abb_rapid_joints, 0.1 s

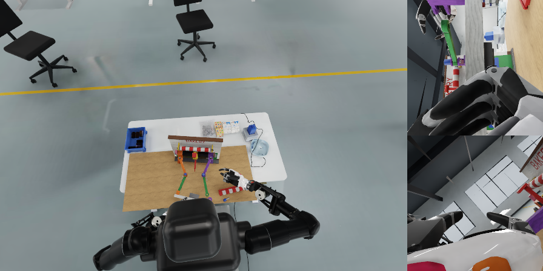R joints 20 -62 32 108 12 11 -2, 337 -128 292, 19 90 40, 74 13 -66, 31, tips -25 118 189, -26 169 196, -32 130 140, -50 131 137, -69 135 136. L joints 14 30 -39 -115 -6 27 6, 225 75 132, 73 -68 11, 16 1 -99, 23, tips 25 125 189, 26 170 194, 33 132 138, 50 134 137, 68 137 134. Camera 8 -25 1314, 49 -1 -87, -2 -100 0
T_ROB_R: MoveAbsJ [20.2,-61.9,32.4,107.6,12.4,11.5,-2.2], vmax, fine, tool0;
T_ROB_R: g_MoveTo 31.1;
T_ROB_R: Set_thumb [-25.0,118.0,189.3];
T_ROB_R: Set_index [-26.5,169.3,196.0];
T_ROB_R: Set_middle [-32.5,129.8,140.0];
T_ROB_R: Set_ring [-50.0,130.8,137.4];
T_ROB_R: Set_little [-69.3,135.4,136.0];
T_ROB_L: MoveAbsJ [14.3,29.8,-38.5,-114.9,-6.5,26.8,6.4], vmax, fine, tool0;
T_ROB_L: g_MoveTo 22.7;
T_ROB_L: Set_thumb [24.7,125.4,189.1];
T_ROB_L: Set_index [25.9,169.5,194.5];
T_ROB_L: Set_middle [32.8,132.1,138.5];
T_ROB_L: Set_ring [49.8,134.0,136.9];
T_ROB_L: Set_little [68.3,136.7,134.5];

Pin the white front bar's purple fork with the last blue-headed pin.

T_ROB_R: g_MoveTo 36.7;
T_ROB_L: MoveAbsJ [15.0,30.7,-39.1,-115.0,-6.9,25.8,6.2], vmax, fine, tool0;
T_ROB_L: g_MoveTo 0.0;
T_ROB_L: Set_thumb [24.7,125.2,189.2];
T_ROB_L: Set_index [25.9,169.6,194.5];
